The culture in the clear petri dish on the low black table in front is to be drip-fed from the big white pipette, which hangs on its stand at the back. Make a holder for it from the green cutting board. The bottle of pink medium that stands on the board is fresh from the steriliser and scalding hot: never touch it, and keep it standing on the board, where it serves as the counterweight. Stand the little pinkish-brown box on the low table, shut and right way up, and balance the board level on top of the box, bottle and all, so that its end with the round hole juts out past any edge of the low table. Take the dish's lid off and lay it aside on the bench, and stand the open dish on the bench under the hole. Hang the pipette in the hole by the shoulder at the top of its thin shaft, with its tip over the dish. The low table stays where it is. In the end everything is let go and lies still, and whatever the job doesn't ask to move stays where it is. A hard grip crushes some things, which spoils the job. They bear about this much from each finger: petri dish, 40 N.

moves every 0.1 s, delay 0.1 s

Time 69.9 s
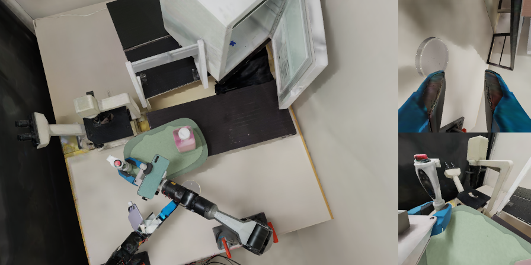C579 R423822284418530548549495587033 L474859251557545569529411535048

R500510499
R500510499498500499496
R501513499498500498489
R502514498498500497494
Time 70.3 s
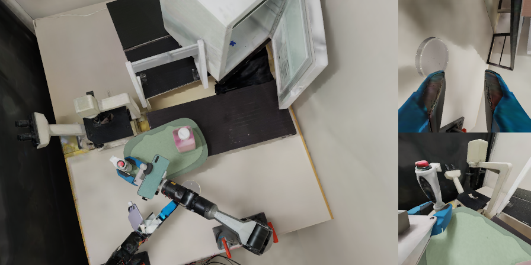C579 R423821284417528549549495587037 L474859251557545569529411535048

R501513498497500497500
R501510499498500498500
R501509499
R501508499499500498511
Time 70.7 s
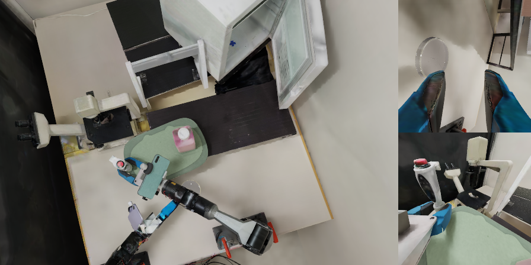C579 R423822284417529548549496587034 L474859251557545569529411535048

R501507499499500498511
R500504500500500498506
R500502500
hold
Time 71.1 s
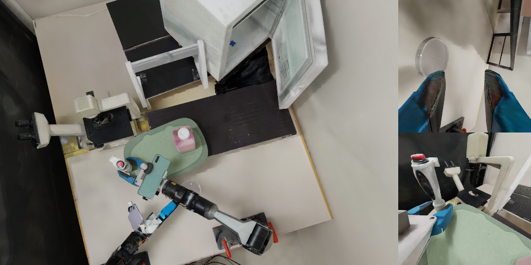C579 R423824284418531548549496587044 L474859251557545569529411535048

hold
R499498500500500501526
R499498500500500501526
R499498500500500501514
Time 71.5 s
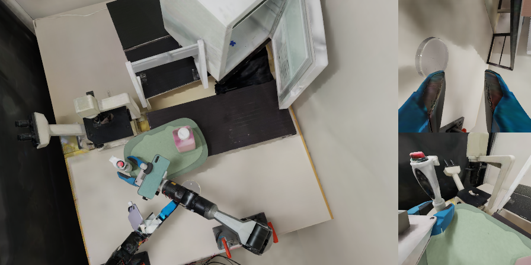C579 R423824284418531548549496587063 L474859251557545569529411535048

R499498500
R499498500
R499498500
R499498501
R499498501
R499498500
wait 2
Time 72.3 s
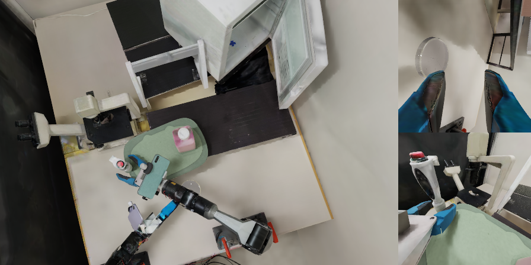C579 R423824284418531548549496587070 L474859251557545569529411535048

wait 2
R514494492498500497505
R528489484495500495505
R537480479494500495507
R539469477494499496505
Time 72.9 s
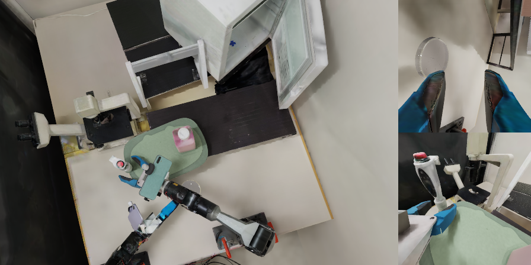C579 R428823281419535547549497587075 L474859251557545569529411535048

R534467480496499498505
R529470483497499499500
R523477487
R519482490
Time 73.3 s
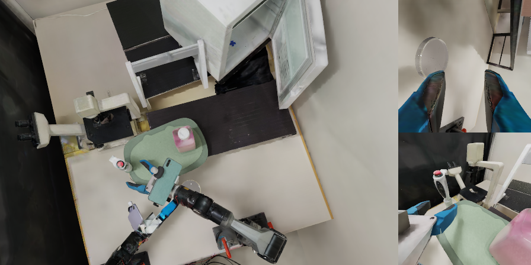C579 R437813276419538545549500587080 L474859251557545569529411535048

R513488493
R508493496
R506496498
R505497498
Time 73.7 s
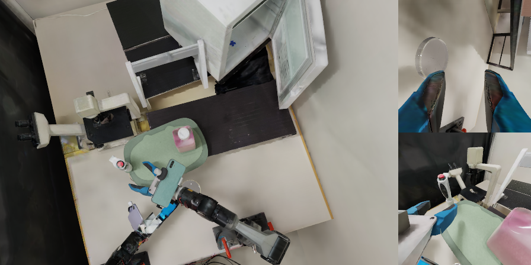C579 R439810274419539545548500587080 L474859251557545569529411535048

R505497498
R504497498
R504496499
R502497499
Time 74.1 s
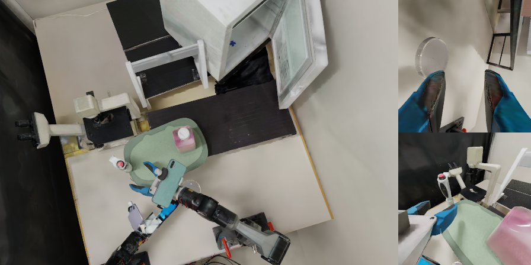C579 R440809274420539545549500587080 L474859251557545569529411535048

R501498499
hold
hold
hold
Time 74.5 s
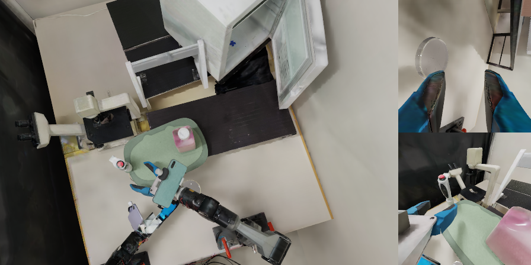C579 R441809274419539545549500587080 L474859251557545569529411535048

hold
hold
hold
hold
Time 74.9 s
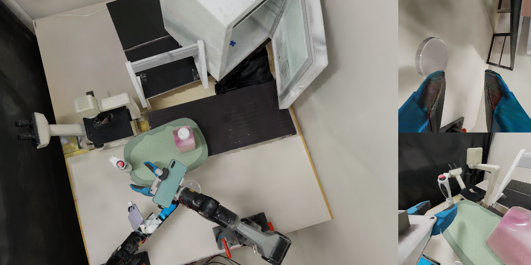C579 R441809274419539545549500587080 L474859251557545569529411535048

hold
hold
hold
hold
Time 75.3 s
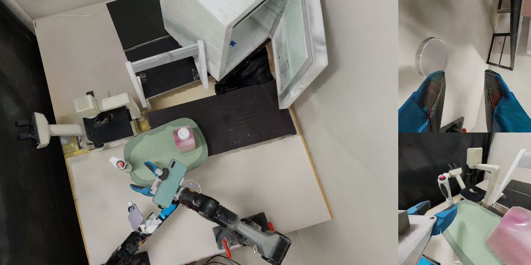C579 R441809274419539545549500587080 L474859251557545569529411535048

hold
hold
hold
hold
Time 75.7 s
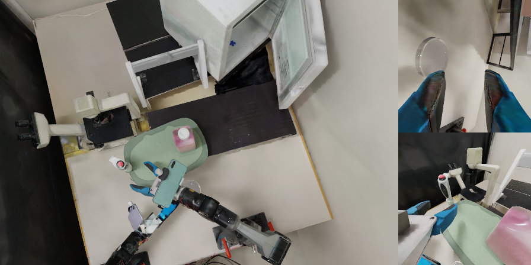C579 R441809274419539545549500587080 L474859251557545569529411535048

done
